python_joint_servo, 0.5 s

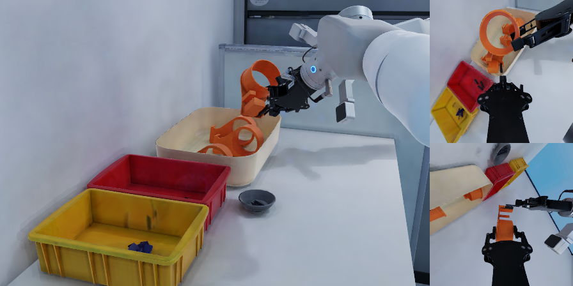R joints 50 70 -67 -95 -77 -9 -24, 532 -188 220, 65 74 -19, -55 62 56, 50. L joints -78 23 83 -97 -78 50 26, 518 -91 188, 59 -46 -66, -77 -57 -29, 1. Camera 339 814 453, 30 -89 -35, -95 -32 0
right.servo_j([0.881, 1.221, -1.172, -1.660, -1.351, -0.153, -0.411])
right.gripper.move(0.050)
left.servo_j([-1.357, 0.393, 1.444, -1.700, -1.364, 0.868, 0.458])
left.gripper.move(0.001)

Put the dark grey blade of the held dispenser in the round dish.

right.servo_j([0.881, 1.221, -1.172, -1.659, -1.352, -0.153, -0.408])
right.gripper.move(0.009)
left.servo_j([-1.415, 0.483, 1.435, -1.844, -1.498, 0.892, 0.544])
left.gripper.move(0.000)
